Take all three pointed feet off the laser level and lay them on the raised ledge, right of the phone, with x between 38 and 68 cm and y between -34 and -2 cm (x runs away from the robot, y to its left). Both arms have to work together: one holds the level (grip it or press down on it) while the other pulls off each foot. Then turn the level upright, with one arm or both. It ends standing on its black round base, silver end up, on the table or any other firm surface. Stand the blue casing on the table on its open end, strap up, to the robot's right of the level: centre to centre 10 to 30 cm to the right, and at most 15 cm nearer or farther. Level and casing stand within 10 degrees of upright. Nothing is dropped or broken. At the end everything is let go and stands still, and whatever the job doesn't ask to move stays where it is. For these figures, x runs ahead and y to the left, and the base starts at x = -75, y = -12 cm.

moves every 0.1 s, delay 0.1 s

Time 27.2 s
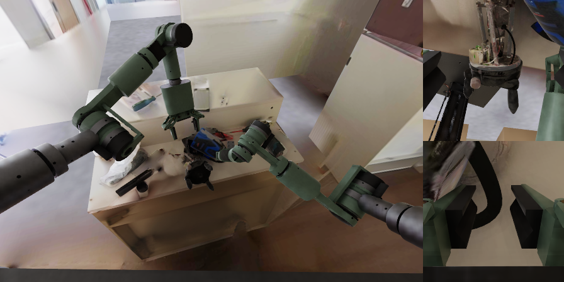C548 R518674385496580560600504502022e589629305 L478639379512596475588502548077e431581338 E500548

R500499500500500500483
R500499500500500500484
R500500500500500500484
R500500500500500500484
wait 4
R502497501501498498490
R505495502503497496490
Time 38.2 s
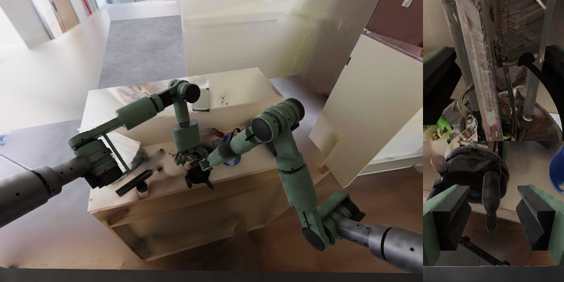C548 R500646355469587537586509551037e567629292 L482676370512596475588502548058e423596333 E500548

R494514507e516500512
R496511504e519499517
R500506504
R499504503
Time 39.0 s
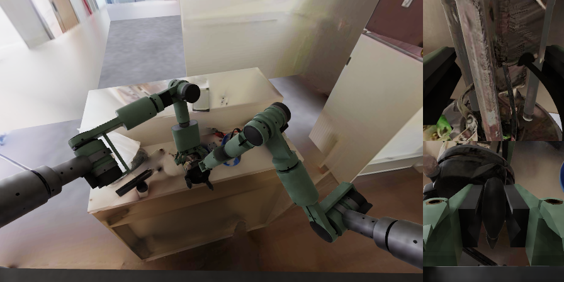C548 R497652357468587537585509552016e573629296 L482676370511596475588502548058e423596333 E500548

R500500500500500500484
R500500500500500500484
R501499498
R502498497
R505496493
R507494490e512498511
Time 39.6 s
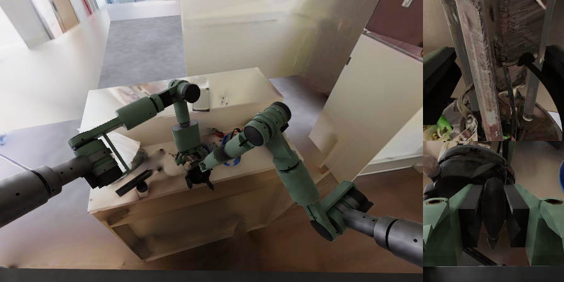C548 R498651356468587537585509552016e575629297 L482676370512596474588502548058e423596333 E500548

R506494491e514497514
R506496493
R503498496
hold
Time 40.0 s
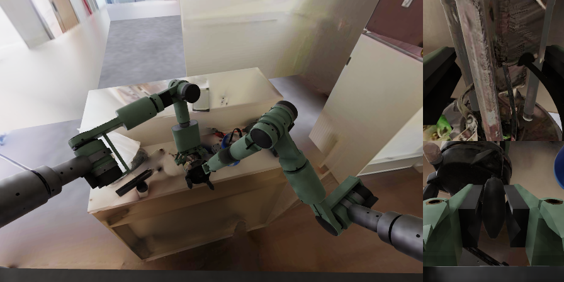C548 R500650353468587537585509552016e578629300 L482676370512596474588502548058e423596333 E500548

hold
hold
R501494503
R502489507
R504478515
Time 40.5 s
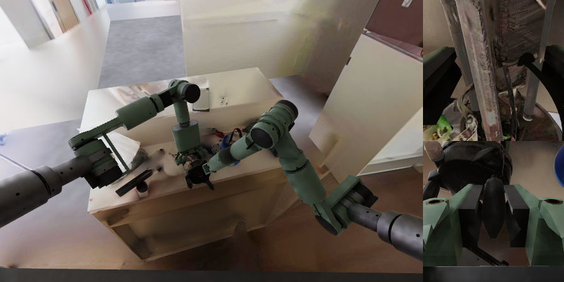C548 R500648353468587537585509552016e578627303 L482676370512596474588502548058e423596333 E500548

R506469521e501478531
R509463531502501501490e504474536
R512461539504501501490
R514468547506501502490
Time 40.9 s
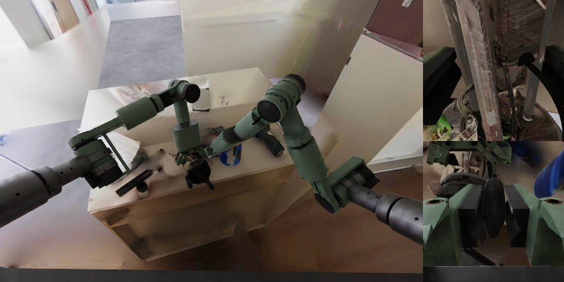C548 R503636363468587538585509551016e579621312 L482676370512596474588502548058e423596333 E500548

R515476553508501503490
R518486559511502504490
R519491563514503504490
R521495565514503504490
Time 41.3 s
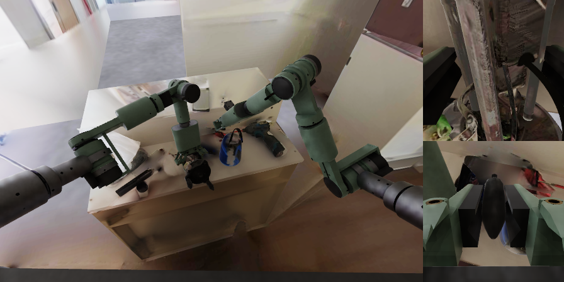C548 R510627386465579551586506551016e586616318 L482676370512596474588502548058e423596333 E500548

R521495565513503505490e521508495
R521498563511503504490e516505496
R519501561509502504490
R518504559506501502490
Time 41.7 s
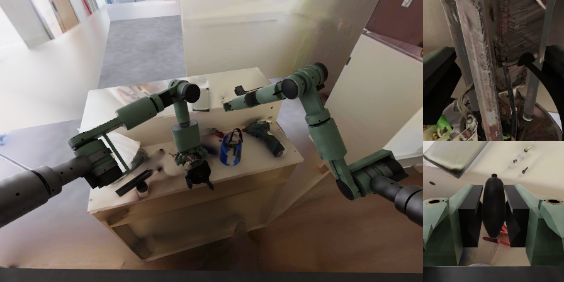C548 R518626413463566565587501549016e595618318 L482676370512596474588502548058e423596333 E500548

R519506557503501501490
R516507551
R514509546
R510511534
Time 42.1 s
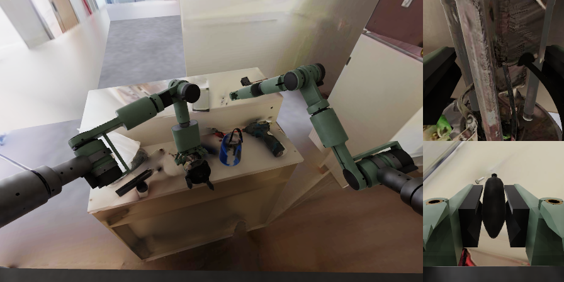C548 R526631438462563568588500548016e598613323 L482676370512596474588502548058e423596333 E500548

R507512524e493495503
R503514513e492501498
R500513504
R500509501
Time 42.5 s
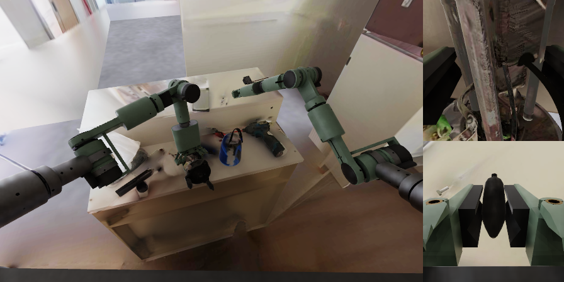C548 R529635445463562569588500548016e597611325 L482676370512596474588502548058e423596333 E500548

R500507500
R500503500500500500522
R500501500500500500522
R500499500500500500520
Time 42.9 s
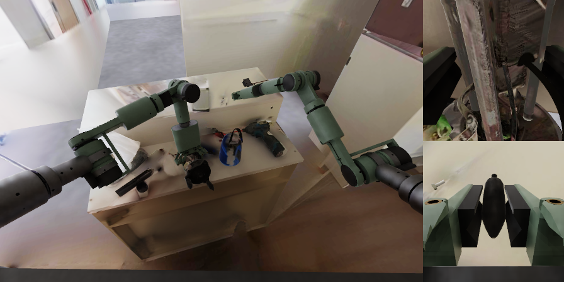C548 R529637445463562569588500548031e597612324 L482676370512596474588502548058e423596333 E500548

R500499500500500500506
hold
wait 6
R500497498
R501493495
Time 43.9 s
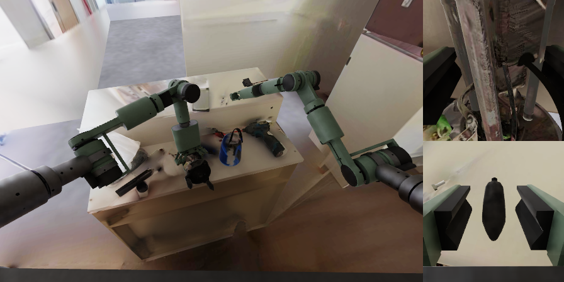C548 R529637445463562569588500548036e597612324 L482676370512596474588502548058e423596333 E500548

R501487488
R500483483
R495482471
R490482461
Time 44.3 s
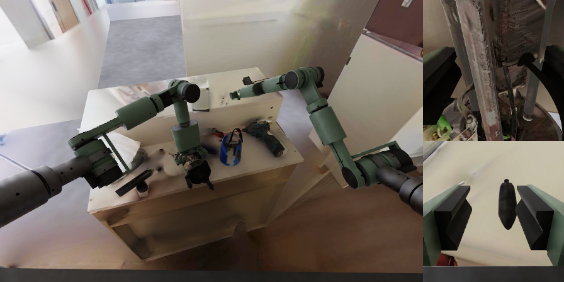C548 R528631439462562568588501548036e597614322 L482676370512596474588502548058e423596333 E500548

R484487451e489518481
R477490443e484520477
R475496438497501502500
R476498437496502503500
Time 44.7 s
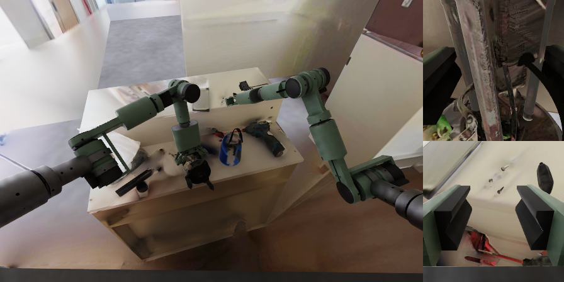C548 R520625418462562568588502547036e593621315 L482676370512596474588502548058e423596333 E500548

R476501436493503504500
R477503435491504505500
R478503435490505506500
R478504434489505506500
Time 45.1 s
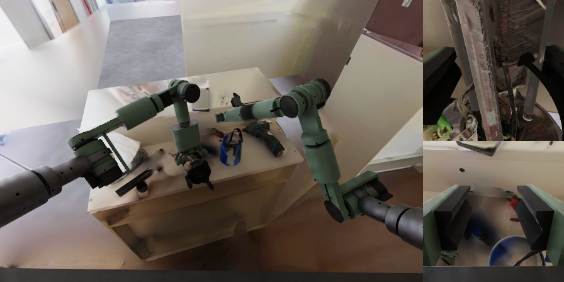C548 R511626391461567564590513541036e584627305 L482676370512596474588502548058e423596333 E500548

R478505434489505506500e480506481
R478505434489505507500e484505483
R479504435489504506500
R478504435489504506500
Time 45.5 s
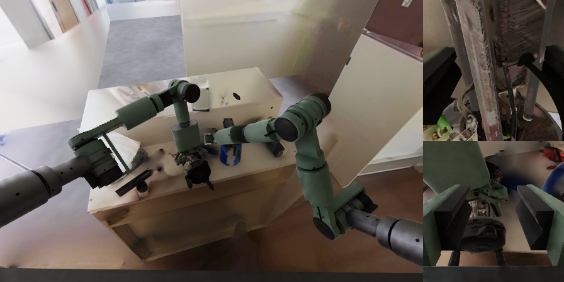C548 R501628363460573555591528530036e575630296 L482676370512596474588502548058e423596333 E500548

R479511445491504506500e490506481
R480518454493504505500e501507487
R482527470495502502500
R482534482497501501500
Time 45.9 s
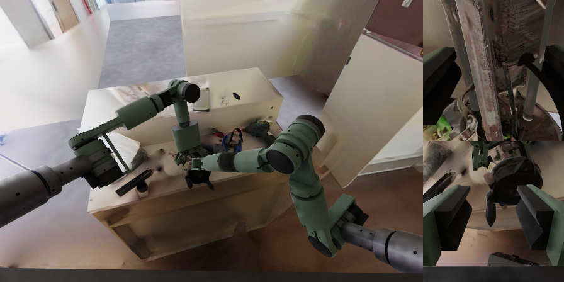C548 R492634342457576549590538520036e571633288 L482676370512596474588502548058e423596333 E500548

R486537492e519509495
R489535498e523506505
R493525502
R495515501
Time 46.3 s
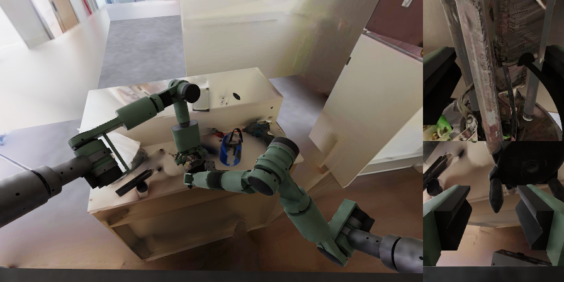C548 R487649339457577548590539518036e577636285 L482676370512596474588502548058e423596333 E500548

R497507500e507499506
R500502499e505498508
hold
hold
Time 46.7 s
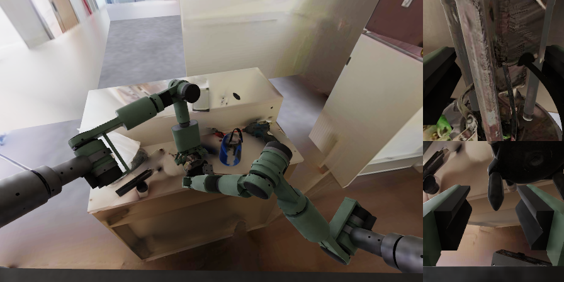C548 R485651339457577547590540518036e579636285 L482676370512596474588502548058e423596333 E500548

hold
R498503502
R497505503
R495510506e508497511
R493515508e510497514
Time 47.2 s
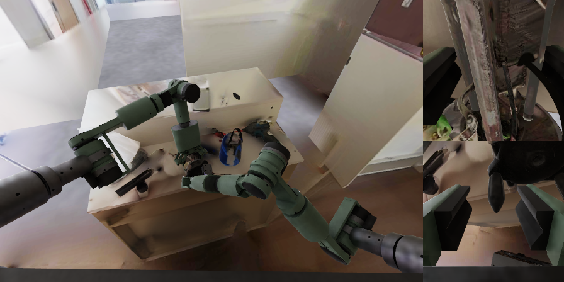C548 R485652340457577547590540518036e579636286 L482676370512596474588502548058e423596333 E500548

R493516510
R493516509
R494512508
R495509506e505496511
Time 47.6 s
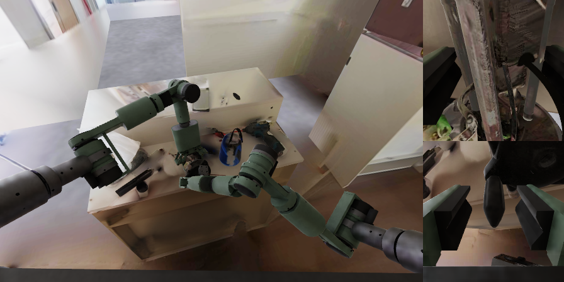C548 R482659343457576548590540518036e582636289 L482676370512596474588502548058e423596333 E500548

R496505504e506495513
R498503504
R499501501500499500464
R500500500500499500464
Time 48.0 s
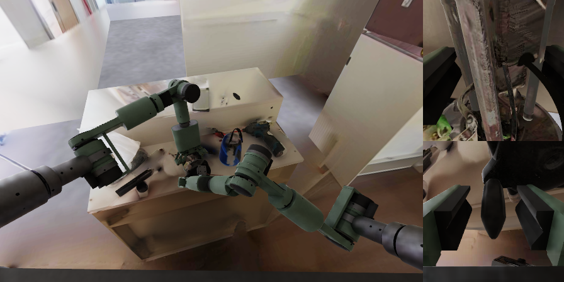C548 R480661345457577548590539519031e583635292 L482676370512596474588502548058e423596333 E500548

R500500500500500500475
R500500500500500500483
R500499500500500500483
R500499500500500500483
R500499498
R501498497
R503497492
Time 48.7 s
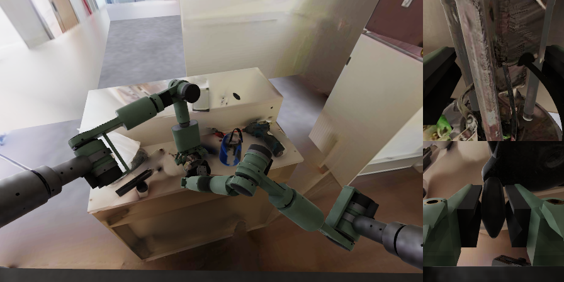C548 R480661345456577547590540519018e583635292 L482676370512596474588502548058e423596333 E500548

R505496488e506499505
R505497488e506498507
R504497491
R502498495
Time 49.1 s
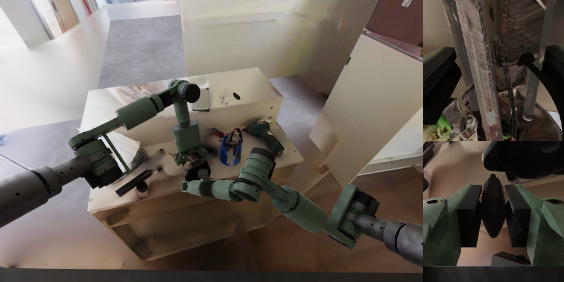C548 R482660340456577547590540519018e585635293 L482676370512596474588502547058e423596333 E500548

hold
hold
hold
R502493500
R504487501
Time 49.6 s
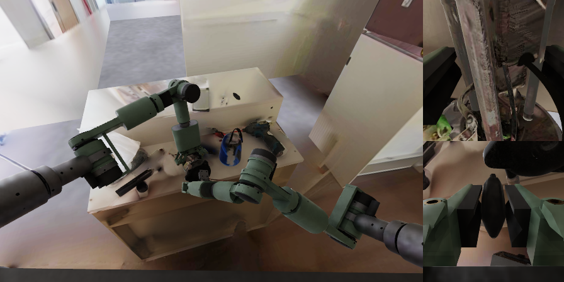C548 R482659339456577547590539519018e585634294 L482676370512596474588502548058e423596333 E500548

R508475502
R511464502
R515453504e493482527
R518448506e491477532
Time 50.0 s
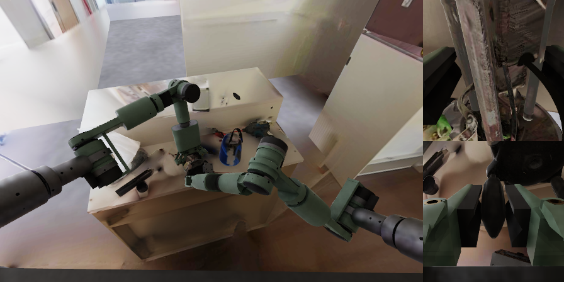C548 R486648339457577547590539519018e583631298 L482676370512596474588502548058e423596333 E500548

R520453517503499499490
R520461525504498498490
R523475539506498497490
R525484550508497496490
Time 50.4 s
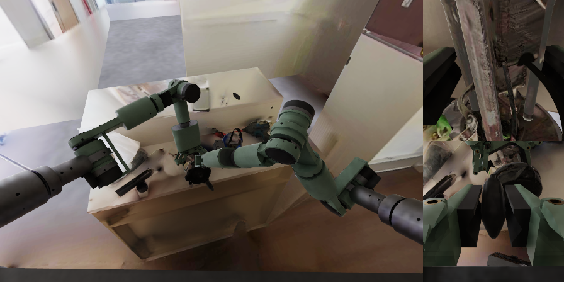C548 R495631348457576549590537523018e584623311 L482676370512596474588502548058e423596333 E500548

R528492558509496495490
R527495563509496495490
R528497564509496494490e530494509
R528496563509496494490e525496506
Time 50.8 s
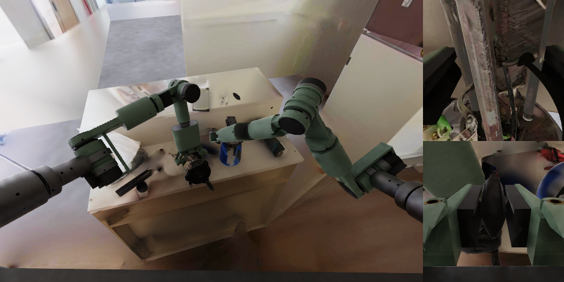C548 R506627372459572556591525533018e597618319 L482676370512596474588502548058e423596333 E500548

R528497562509497495490
R528497563509496495490
R528497563509496495490
R528497563509497494490e518492505
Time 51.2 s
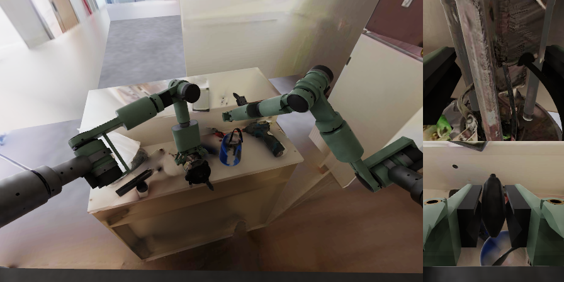C548 R518626398461567563590513542018e608615322 L482676370512596474588502548058e423596333 E500548

R527498561508497495490e511494504
R525500559506497497490
R526504558504499498490
R525505556
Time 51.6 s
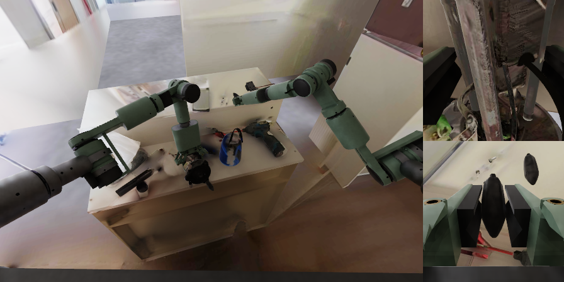C548 R529627424462563568588502547018e614611325 L482676370512596474588502548058e423596333 E500548

R521508550e495492507
R519509545e490493506
R513513532
R509514523
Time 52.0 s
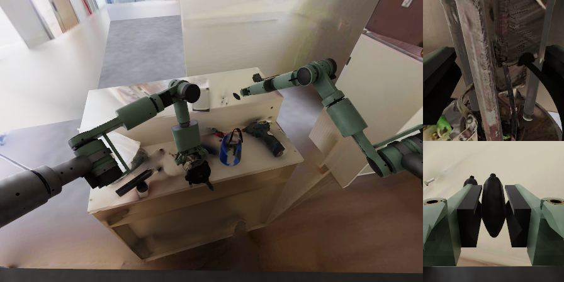C548 R539631444463563569588500547018e614607328 L482676370512596474588502548058e423596333 E500548

R505514512
R502513504
R499510500e493508494
R499507500e492508494
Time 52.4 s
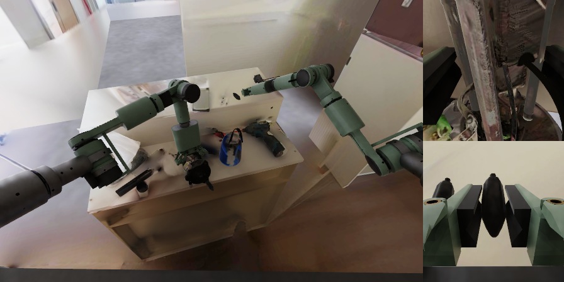C548 R540636449463562569588501547018e612607328 L482676370512596474588502548058e423596333 E500548

R500503500500500500521
R500500500500499500521
R500499500500499500519
R500500500500500500506
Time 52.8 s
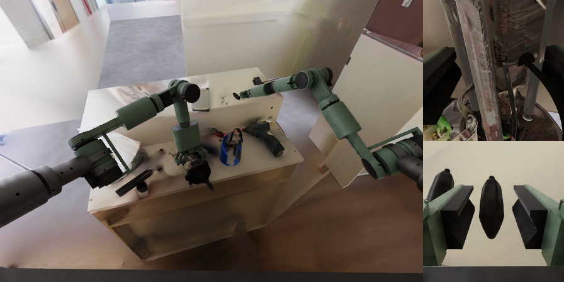C548 R540638448462563568588501548034e611609327 L482676370512596474588502548058e423596333 E500548

hold
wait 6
R500496497
R501493495
R500487488
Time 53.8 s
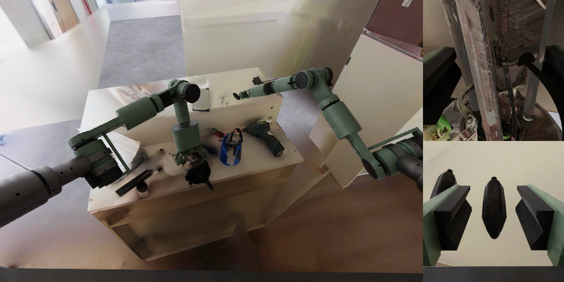C548 R539636447462562568588500548036e611609327 L482676370512596474588502548058e423596333 E500548

R501482483
R496482470
R492482460e499516486
R485487449e494521481
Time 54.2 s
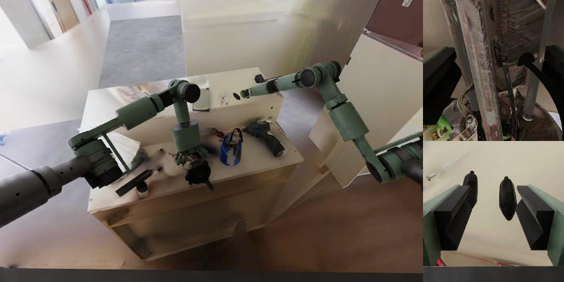C548 R539629438462562569588500548036e613611325 L482676370512596474588502548058e423596333 E500548

R479491441
R478496436
R479498435499499499500
R480502434498499498500
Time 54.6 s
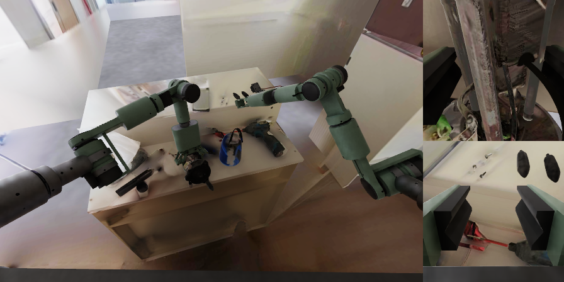C548 R530625413462562568588501548036e610619317 L482676370512596474588502548058e423596333 E500548

R480503434497499498500
R480504434497498498500
R481504434497498498500
R481505433497498498500
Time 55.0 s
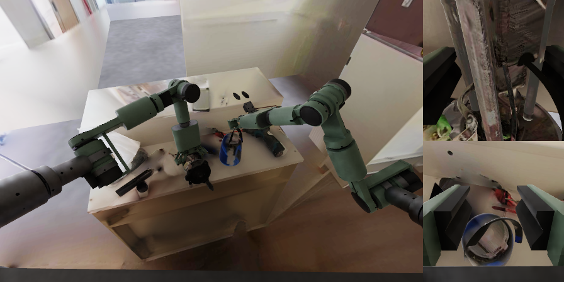C548 R521626382463567565587501549036e602626310 L482676370512596474588502548058e423596333 E500548

R481505433497498498500e470512480
R481505434497498498500e467511479
R480506435496498498500
R482512446497498499500
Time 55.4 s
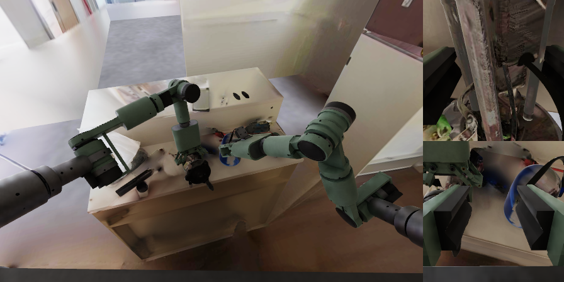C548 R513629358463570561586500551036e593630303 L482676370512596474588502548058e423596333 E500548

R484519456498499499500
R488531473
R490539486
R494547496e526513480
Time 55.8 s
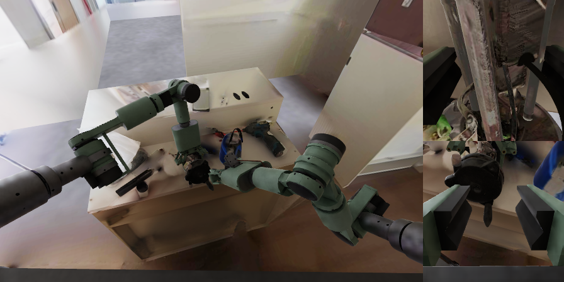C548 R506638342463572559585501553036e589635294 L482676370512596474588502548058e423596333 E500548

R494550500e527511482
R496545503
R496538502
R497526502
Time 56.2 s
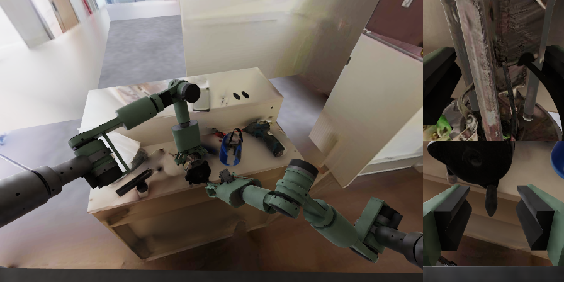C548 R504657342463572559585501552036e598639287 L482676370512596474588502548058e423596333 E500548

R499518501
R499508500
hold
hold
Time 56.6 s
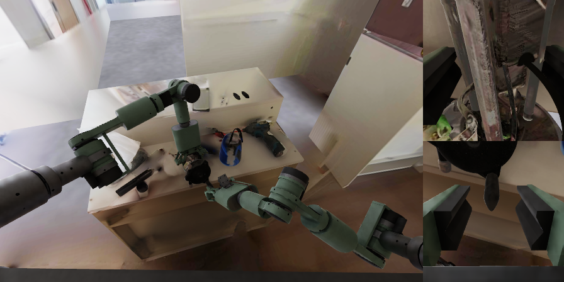C548 R503664343464572559585501552036e601640284 L482676370512596474588502548058e423596333 E500548

hold
R499502502
R497505504
R494510507
R492514510
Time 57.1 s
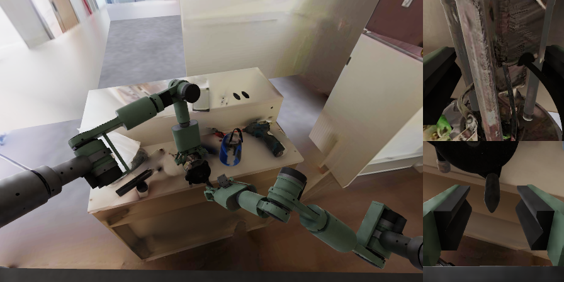C548 R503665344464572558585501552036e601640284 L482676370512596474588502548058e423596333 E500548

R492515511500501500500
R492514511
R493511509
R495509508
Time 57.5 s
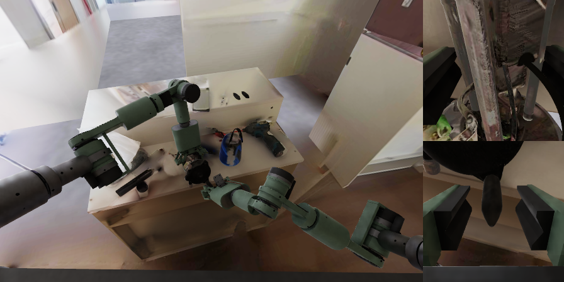C548 R500672348464573559586501551036e600640284 L482676370512596474588502548058e423596333 E500548

R497506505
R498503503
R498501502500500500463
R499500501500500500463
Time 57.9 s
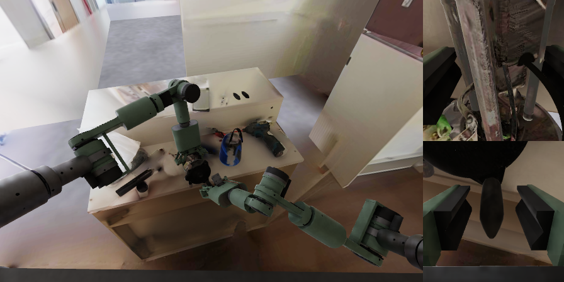C548 R499674350464573559586501551031e600640285 L482676370512596474588502548058e423596333 E500548

R500500500500500500475
R500499500500500500484
R500499500500500500484
R500500500500500500484
R501499498
R502499496
R505498492
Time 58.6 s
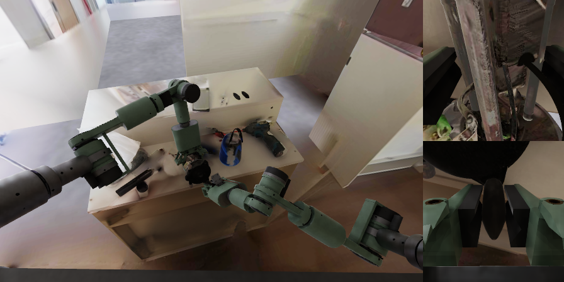C548 R498674350464573559586501551017e599640285 L482676370512596474588502548058e423596333 E500548

R507496488
R506495489
R506496491
R504498495
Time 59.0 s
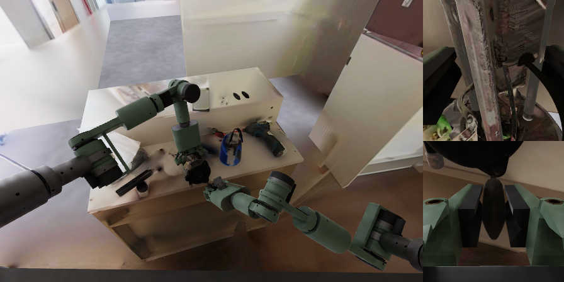C548 R500672346464572559586501551017e601641283 L482676370512596474588502548058e423596333 E500548

R501499499
hold
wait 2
R501493501
R502486501
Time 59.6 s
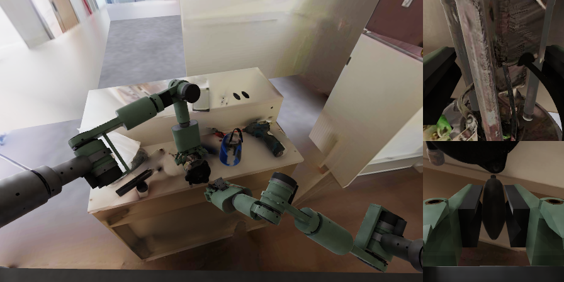C548 R501672345464573559586501551017e601641283 L482676370512596474588502548058e423596333 E500548

R503472502
R505460504
R506447505
R507441505
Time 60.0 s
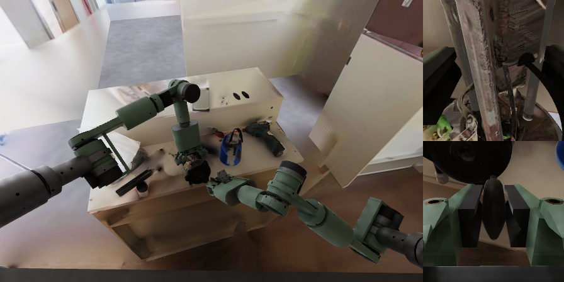C548 R504659346465573559586500551017e598639288 L482676370512596474588502548058e423596333 E500548

R506441508
R507443510
R512454522501501501490
R516464533
